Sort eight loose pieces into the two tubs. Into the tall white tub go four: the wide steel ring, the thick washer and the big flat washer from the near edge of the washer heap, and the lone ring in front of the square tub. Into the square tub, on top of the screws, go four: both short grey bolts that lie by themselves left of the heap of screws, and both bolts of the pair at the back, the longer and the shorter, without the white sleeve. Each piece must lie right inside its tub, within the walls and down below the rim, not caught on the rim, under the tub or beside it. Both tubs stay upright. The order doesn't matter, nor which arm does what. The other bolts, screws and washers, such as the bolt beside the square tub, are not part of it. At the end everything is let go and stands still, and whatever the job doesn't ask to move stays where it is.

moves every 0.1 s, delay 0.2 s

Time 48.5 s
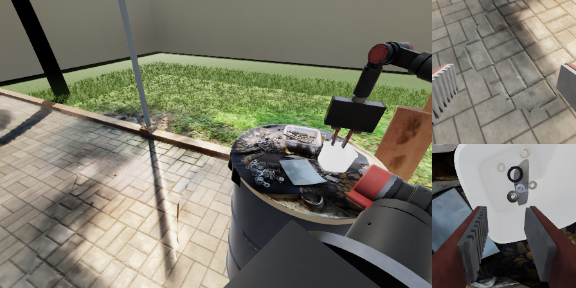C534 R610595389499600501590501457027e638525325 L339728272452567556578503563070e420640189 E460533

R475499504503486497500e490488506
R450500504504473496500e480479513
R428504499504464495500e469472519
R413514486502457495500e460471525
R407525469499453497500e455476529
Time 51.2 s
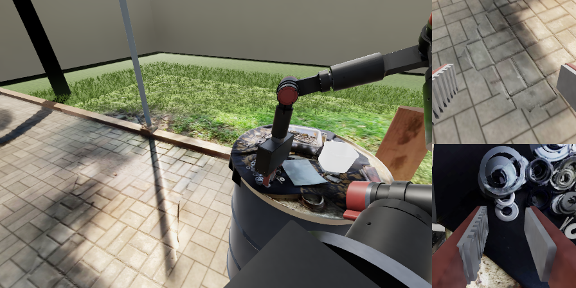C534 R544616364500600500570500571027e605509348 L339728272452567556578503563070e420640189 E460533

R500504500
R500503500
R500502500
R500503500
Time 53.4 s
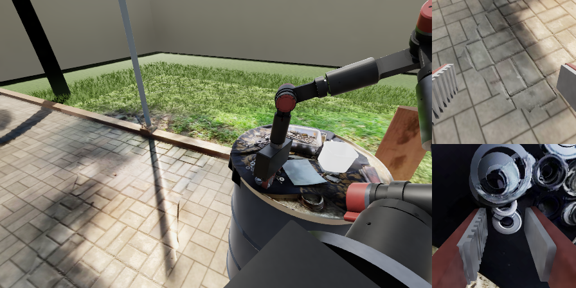C534 R544621364500600500570500571023e603511350 L339728272452567556578503563070e420640189 E460533

R500500500500500500482
R500500500500500500482
R503497499
R507495499
R512479501
R515463502
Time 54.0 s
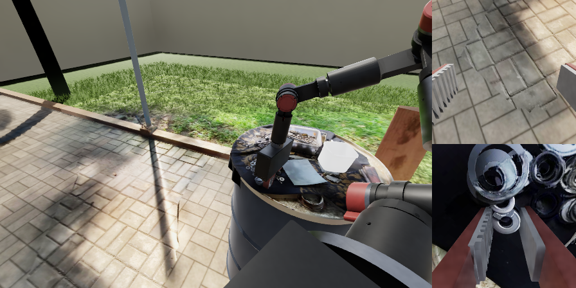C534 R545620364500600500570500571019e605511349 L339728272452567556578503563070e420640189 E460533

R508477502
R501495501
hold
hold
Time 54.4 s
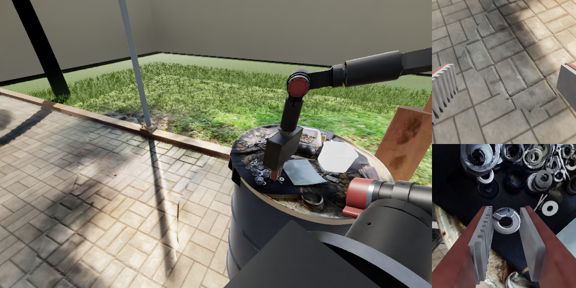C534 R549610365500600500570500571019e611510344 L339728272452567556578503563070e420640189 E460533

hold
R503498505e502500499
R513493520502502499490e508502495
R528487536503504499490e516504490
R543482545504505499490e523506486
R556478548503507499490e527509483
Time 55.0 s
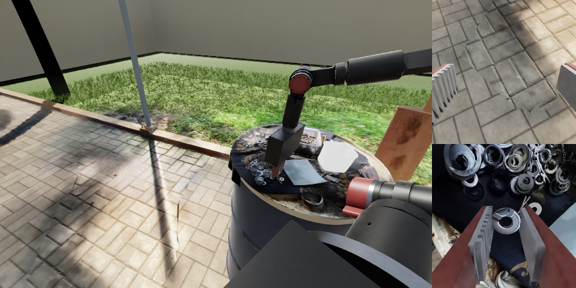C534 R553608371501600502571499570019e614511342 L339728272451567556578503563070e420640189 E460533

R566478545502507499490e528513483
R573481536500507500490e528516483
R574485525498507501490e527517484
R568490514498506502490e523517485
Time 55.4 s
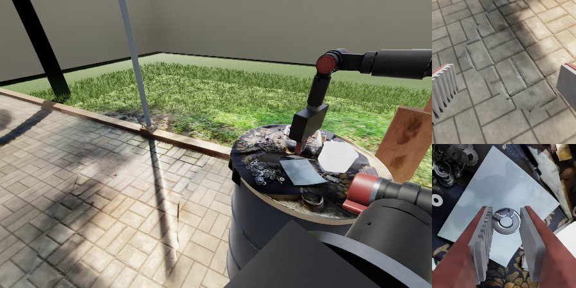C534 R580600390503600505577495564019e625515335 L339728272452567556578503563070e420640189 E460533

R558495506497505502490e519516488
R544498501497504502490e513514492
R525499499498502502490e508508495
R508499500e503503498
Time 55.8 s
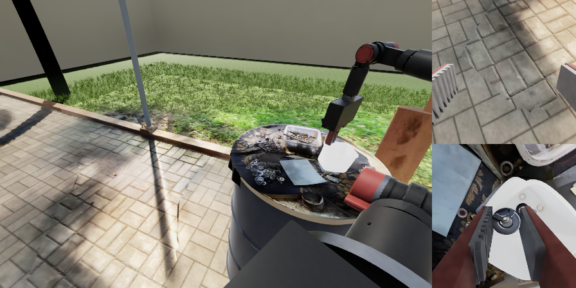C534 R608596395501600501582499558019e634522330 L339728272452567556578503563070e420640189 E460533

hold
hold
hold
hold
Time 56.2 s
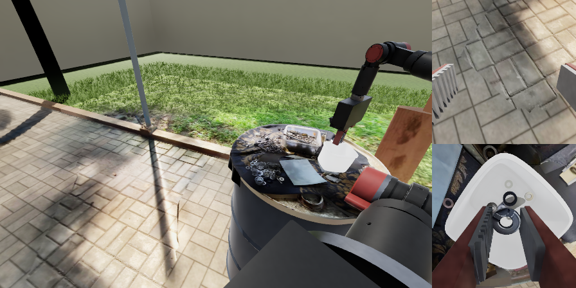C534 R613596395500600500582500557019e635524329 L339728272452567556578503563070e420640189 E460533

R500507500
R500513500
R500513500
R500513500
R500509500
R500509500
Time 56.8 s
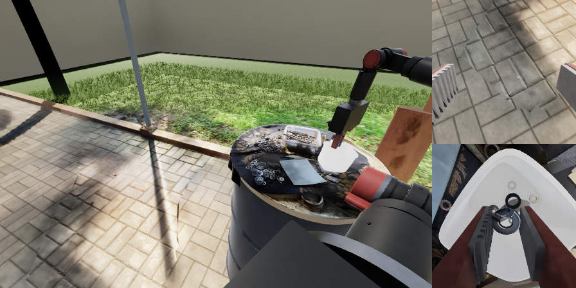C534 R612600394500600499582501557019e636526329 L339728272452567556578503563070e420640189 E460533

R500512500
R500514500
R500514500
R500508500
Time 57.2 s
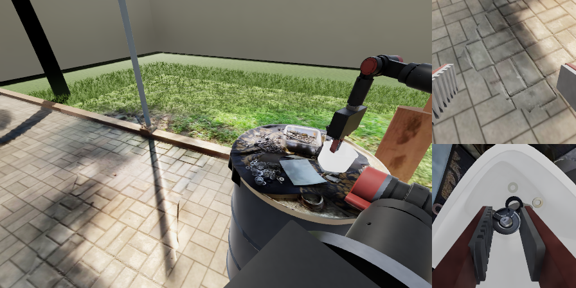C534 R612605394500600499582501557019e637528329 L339728272452567556578503563070e420640189 E460533

R500508500
R500513500
R500514499
R500514500
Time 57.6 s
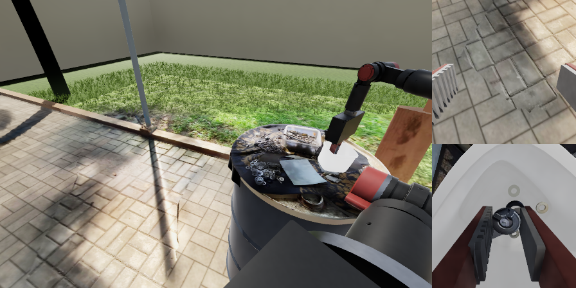C534 R612610394500600499582501557019e638530330 L339728272452567556578503563070e420640189 E460533

R500509500
R500503500500501500514
R500500501501501500510
R500500500501500500505
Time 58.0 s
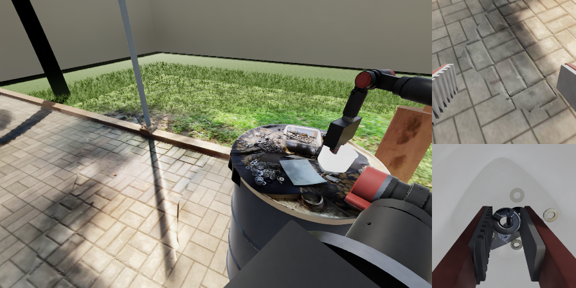C534 R612614394499600499582501557021e639532330 L339728272452567556578503563070e420640189 E460533

hold
hold
hold
hold
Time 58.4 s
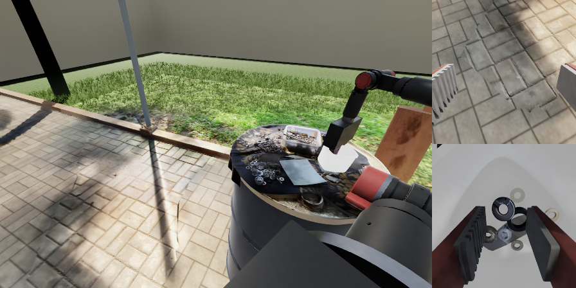C534 R612614394499600500582501557029e639532330 L339728272452567556578503563070e420640189 E460533

R500483500
R500466500
R494462502500500500471
R488462504500500499471
R474466510500500499482
R460470515500500500494
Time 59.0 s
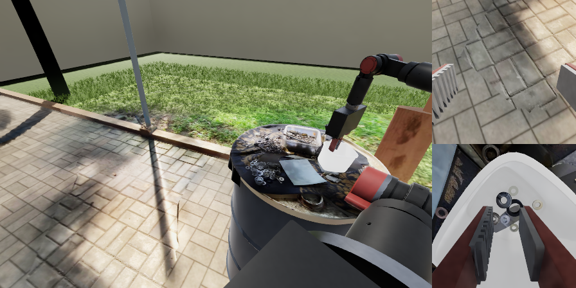C534 R611601395500600501583500556012e635526330 L339728272452567556578503563070e420640189 E460533

R456472515
R457472515
R476485508
R495498501
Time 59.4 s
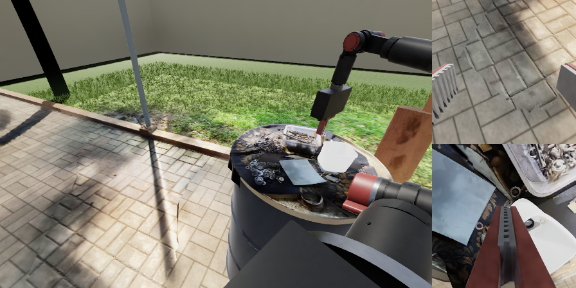C534 R594587402500600501583500556000e624515337 L339729272452567556578503563070e420640189 E460533

hold
hold
hold
R501502500500497499500e499500501
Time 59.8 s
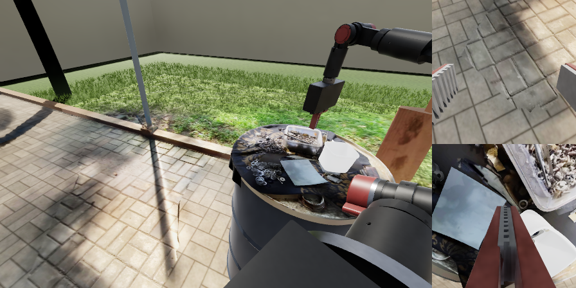C534 R590585403499600501582500557000e619512339 L339728272452567556578503563070e420640189 E460533

R503508500500491495500e497499502
R505515499500483491500e495498503
R507521499500475487500e493497503
R509524499499468485500e491496504
R510524499498464483500e491496505
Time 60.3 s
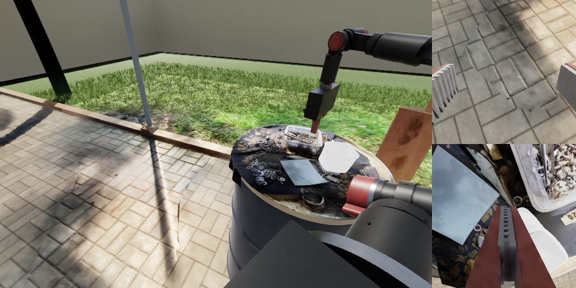C534 R592590402510600501570493571000e618512340 L339728272452567556578503563070e420640189 E460533

R508524499497462482500e490496505
R507523499495460483500e489497506
R505521499493461484500e490497505
R503519499493465485500e490497505
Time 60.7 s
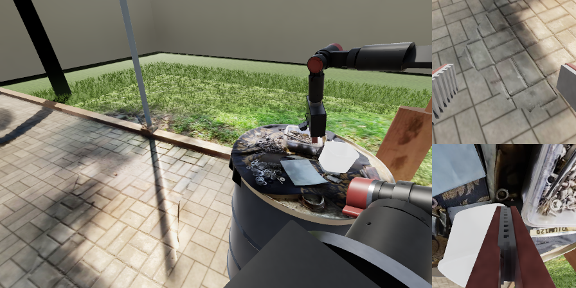C534 R596601402532594509516486598000e614510343 L339728272451567556578503563070e420640189 E460533

R501515499494470488500e492498504
R500511499495477491500e495498502
R500506499497487495500e496499502
R500502499499496498500e499500500
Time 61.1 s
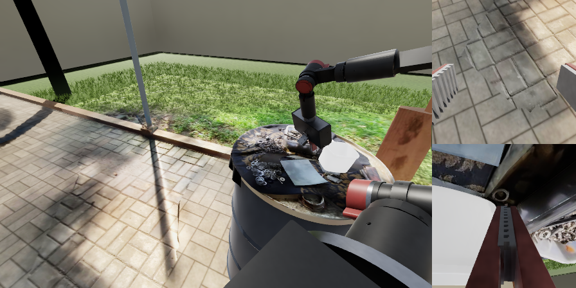C534 R597608401544588519465497594000e610509345 L339728272451567556578503563070e420640189 E460533

hold
hold
hold
hold
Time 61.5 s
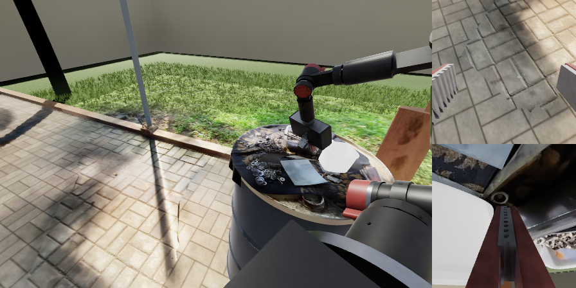C534 R597609401545587521458500591000e609509345 L339728272451567556578503563070e420640189 E460533

R501502500
R502503501
R502503501
R502503501
R502502501
R502502501
R502503501
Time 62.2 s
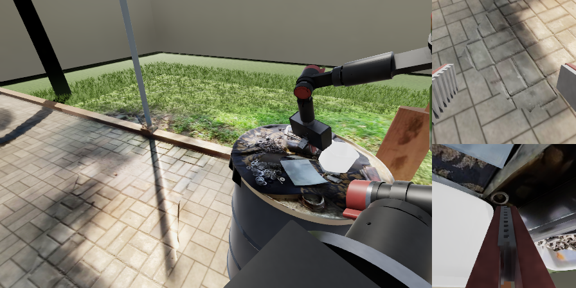C534 R598610401545587521457500590000e609510345 L339728272451567556578503563070e420640189 E460533

R502503501
R502503501
R502502501
R502502500
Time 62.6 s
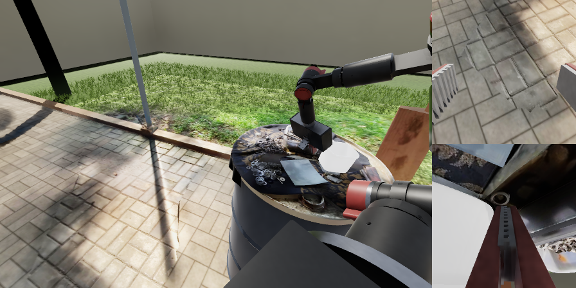C534 R599611402545587521457500590000e610510346 L339728272451567556578503563070e420640189 E460533

R502503501
R503503501501499500500
R503503500
R501502500
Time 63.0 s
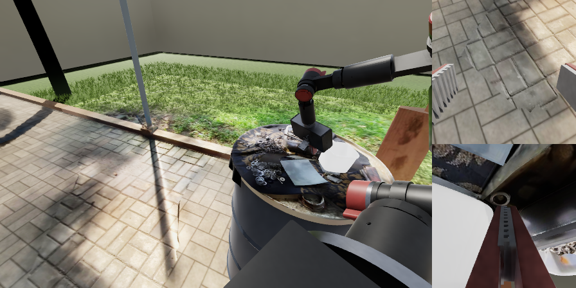C534 R600612402545587521457500590000e610511346 L339728272451567556578503563070e420640189 E460533

R501502501
R502503501
R502504501
R502504501
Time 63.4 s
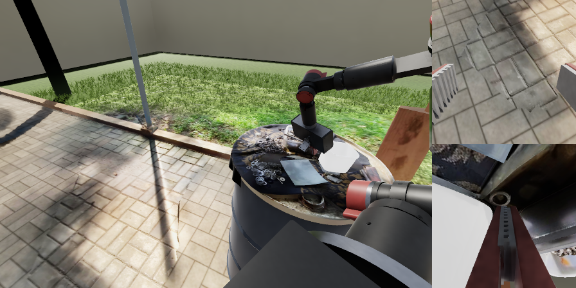C534 R600613402545587522456499590000e611511346 L339728272451567556578503563070e420640189 E460533

R501502501
R501502501
R502503501
R502504501
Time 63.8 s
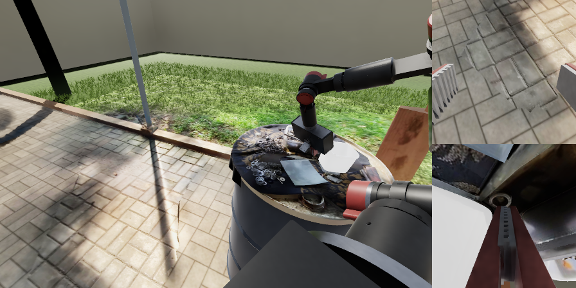C534 R601614403545587522456500590000e611512346 L339728272451567556578503563070e420640189 E460533

R502503501
R501502500
R501502500
R501503501
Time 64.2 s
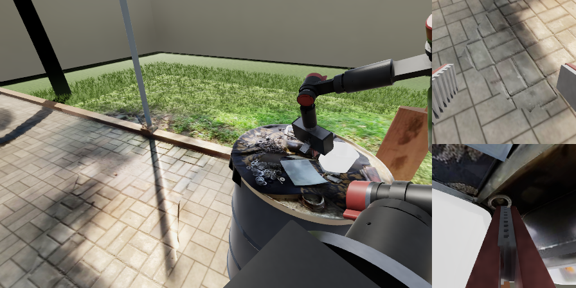C534 R602616403545587522456500590000e611512347 L339728272451567556578503563070e420640189 E460533

R502504501
R502504501
R501502501
R500502500
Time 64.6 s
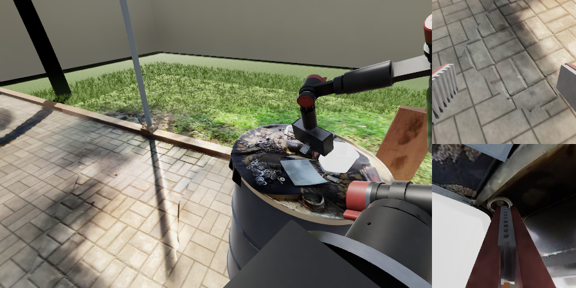C534 R602617403545587522456500590000e611513347 L339728272451567556578503563070e420640189 E460533

R500502500
R500502500
R500503500
R500503500
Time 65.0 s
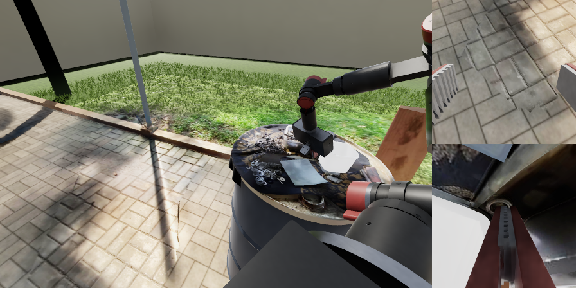C534 R603618403545587522457500590000e611513347 L339728272451567556578503563070e420640189 E460533

R500502500
R500500500
hold
hold
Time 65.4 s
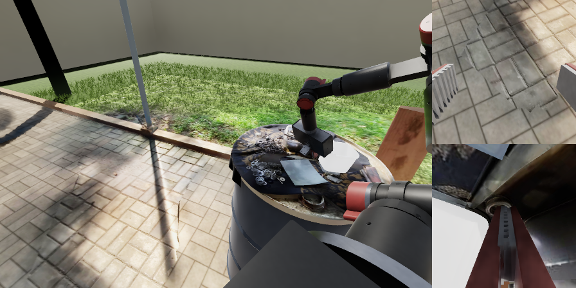C534 R603618404545586523456499590000e611513348 L339728272451567556578503563070e420640189 E460533

hold
R500501500
hold
R494501503500493500500
R488501505500487500500
R491501504500490500500
R491501504500490500500
R487501505500487500500
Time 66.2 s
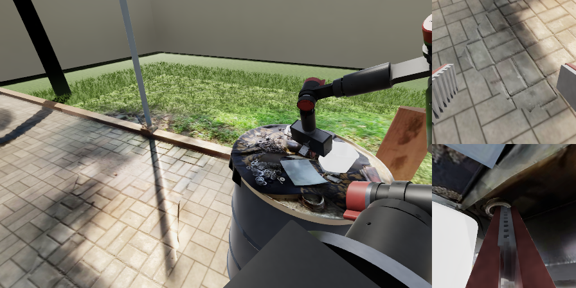C534 R601618405543586528447500585000e612513347 L339728272452567556578503563070e420640189 E460533

R490500503500490501500
R490500503500490501500
R488501505500487500500
R491501504500490500500
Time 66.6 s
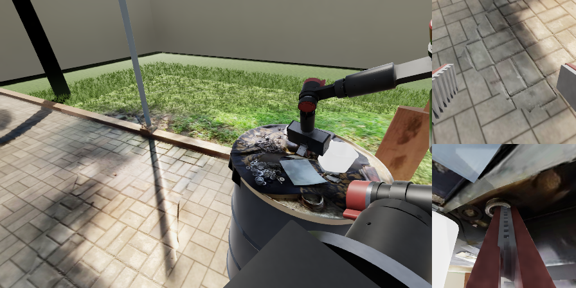C534 R596618407538586534433499575000e613513346 L339728272451567556578503563070e420640189 E460533

R492500503500491500500
R490500503500489500500
R490501504500490500500
R494501502500494500500
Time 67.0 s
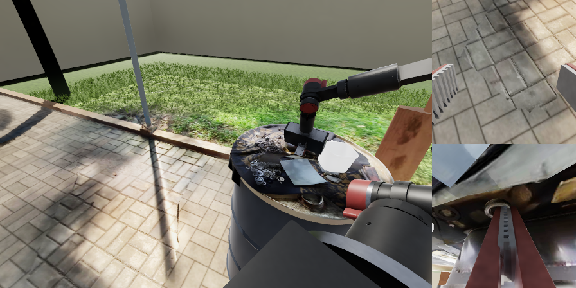C534 R592618409531586540422499562000e615513345 L339728272451567556578503563070e420640189 E460533

R498493500
R499486499
R498485491500500500526
R498487484500500500526
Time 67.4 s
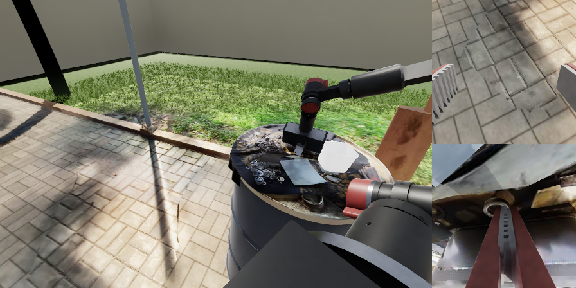C534 R589617410528586542417499556000e616513344 L339728272451567556578503563070e420640189 E460533

R499493491500500500519
R500498498500500500506
hold
hold
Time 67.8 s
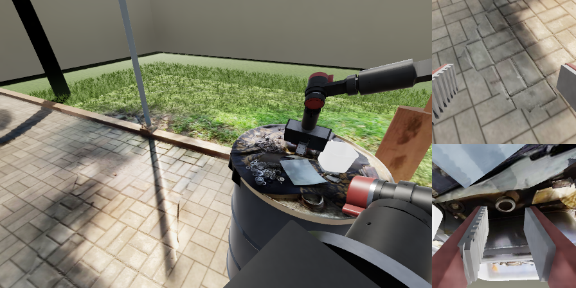C534 R588613405527587542417499556026e618512340 L339728272451567556578503563070e420640189 E460533

hold
R501501502
R501502503
R501502503
R501501502
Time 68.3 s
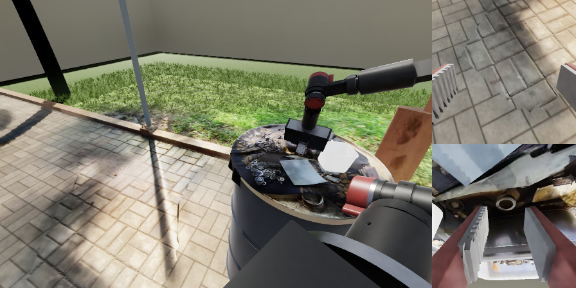C534 R589613406528587542417499556026e618512340 L339728272451567556578503563070e420640189 E460533

R502502502
R502503503
R502502503
R501501502
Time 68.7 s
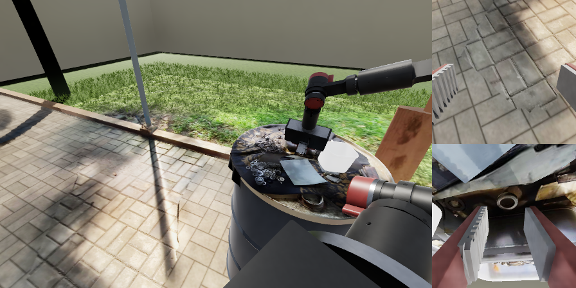C534 R589614407528587541417500556026e618512341 L339728272451567556578503563070e420640189 E460533

R501502502
R502503503
R502502503
R501501502
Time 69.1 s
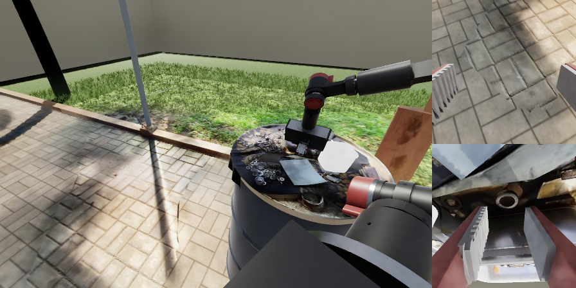C534 R590614408528587541417500556026e618513341 L339728272451567556578503563070e420640189 E460533

R501503502
R501504502
R501503501
R501503501
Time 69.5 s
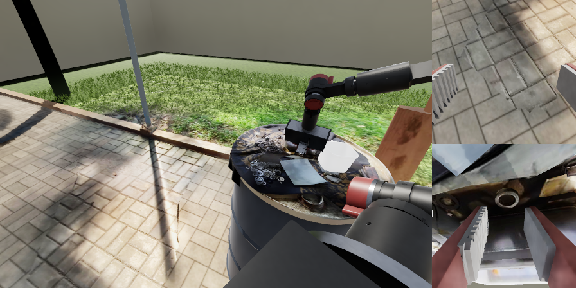C534 R591615409528587541417500556026e618513342 L339728272451567556578503563070e420640189 E460533

R501503502
R501503502
R501504501
R501504501
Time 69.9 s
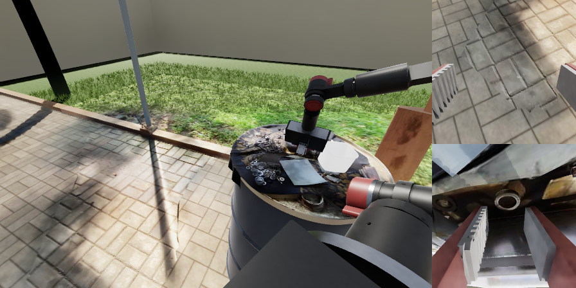C534 R591617409528587541417500556026e618514342 L339728272451567556578503563070e420640189 E460533

R501503502
R501503502
R500503501
R500503500
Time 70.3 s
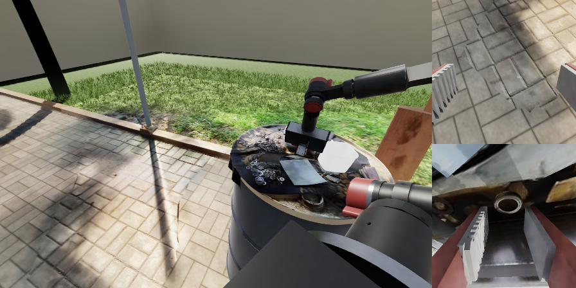C534 R592618410528587541417500556026e617514343 L339728272451567556578503563070e420640189 E460533

R500503500
R500500500
R500500500
hold
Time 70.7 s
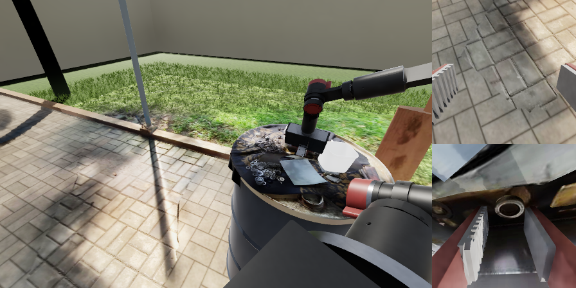C534 R592619410528587541417500556026e617515344 L339728272451567556578503563070e420640189 E460533

hold
R500500500500500500474
R500500500500500500474
R500500500500500500482
R500500500500500500483
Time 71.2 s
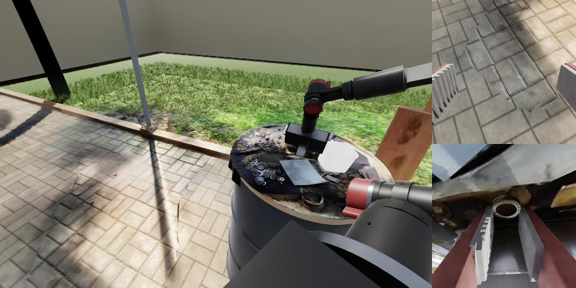C534 R592619410528587541417500556018e617515344 L339728272451567556578503563070e420640189 E460533

R500500500500500500483
R498494497
R496487494
R492475487
R488463482
R492457490
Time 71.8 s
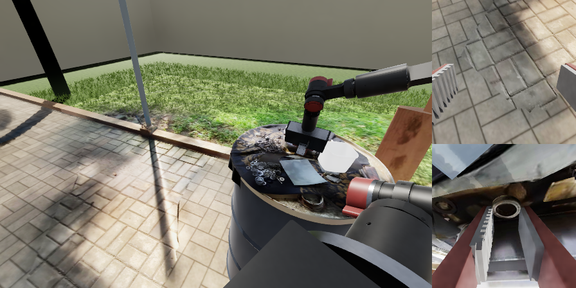C534 R591615408528587541418500557018e618513341 L339728272451567556578503563070e420640189 E460533

R498455499
R500474501
R500494500
hold
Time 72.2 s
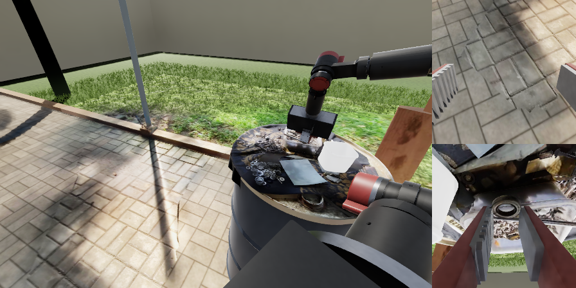C534 R588598405528586542417500556018e619508334 L339728272452567556578503563070e420640189 E460533

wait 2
R505499500500505502490e502501499
R519497498499518507490e509504495
R534494495499533513490e516509492
R542493490498544517490e522513489
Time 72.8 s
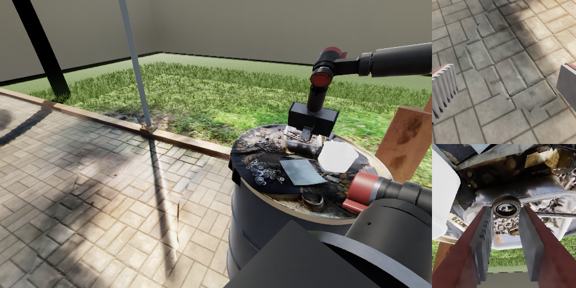C534 R590597405528587540422497562018e620508333 L339728272451567556578503563070e420640189 E460533

R543494484496550520490e523516488
R538496480495552522490e524519487
R530496480494548522490e523520488
R522496482493541520490e519518491
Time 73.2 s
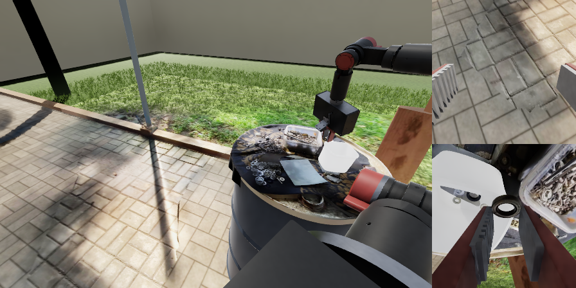C534 R608594399523596517483487598018e629514328 L339728272451567556578503563070e420640189 E460533

R514497486494532516490e514515494
R507498492496518509490e508509497
R502499497498506503490e502504499
hold
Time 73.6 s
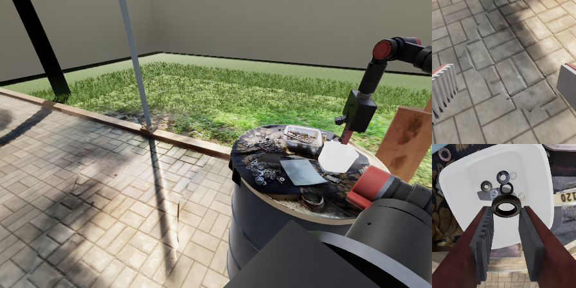C534 R617593392502600501540498592018e636520324 L339728272452567556578503563070e420640189 E460533

hold
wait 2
R500506500
R500512500
R500514500
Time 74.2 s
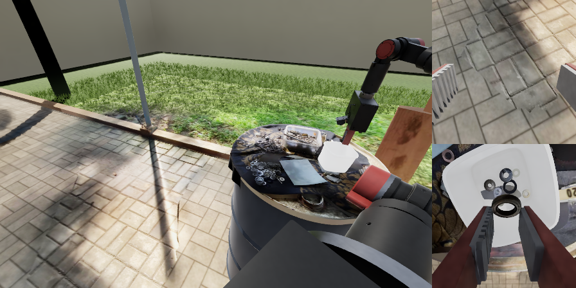C534 R617593391500600500543500590018e636521324 L339728272451567556578503563070e420640189 E460533

R500514500
R500512500
R500512500
R500513500
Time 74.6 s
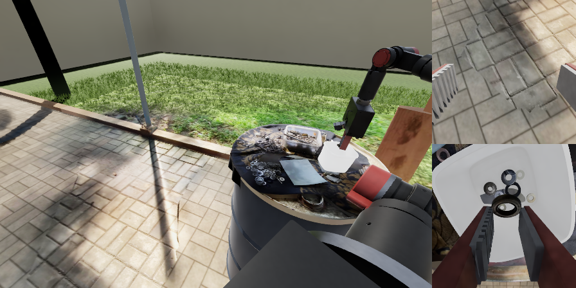C534 R616599391500600499543501590018e638524325 L339728272451567556578503563070e420640189 E460533

R500514500
R500514500
R500512500
R500512500
